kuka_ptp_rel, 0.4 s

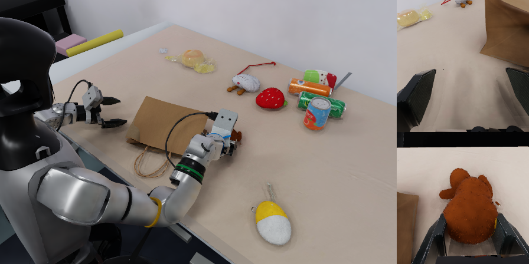R joints -51 -20 7 15 24 59 5, 430 -109 16, 73 24 -63, 31 -95 -1, 41. L joints 10 31 15 -25 -16 20 -27, 292 205 36, 90 -34 -28, -40 -90 -18, 82. Camera -70 -476 640, 53 50 -69, 69 -72 0

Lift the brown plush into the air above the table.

R: PTP_REL {A1 2.05, A2 -7.24, A3 2.31, A4 -10.43, A5 0.33, A6 -1.29, A7 6.89}
R: GRIP(33.2)
L: PTP_REL {A1 -1.79, A2 4.26, A3 4.46, A4 -4.61, A5 -7.03, A6 8.21, A7 -3.53}
